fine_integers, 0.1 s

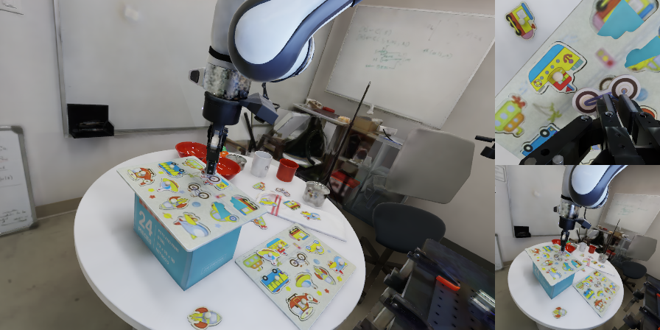R 604 177 237, -1 -1 -100, -72 70 0, 12. Camera 254 499 485, 56 -72 -42, -69 -68 24
60420,17740,23663,12174,-28866,106,1192

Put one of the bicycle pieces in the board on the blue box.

61487,18928,22556,15711,-27167,-49,49
